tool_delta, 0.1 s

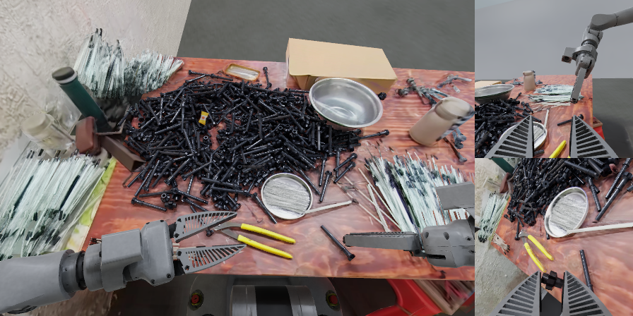R 244 494 132, -76 63 19, 65 69 32, 30. L -11 434 130, 95 14 28, 27 8 -96, 51. Camera 589, -1 82 57, 100 1 0

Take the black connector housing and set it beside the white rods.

R495521487482499476486 L500500500500500500501
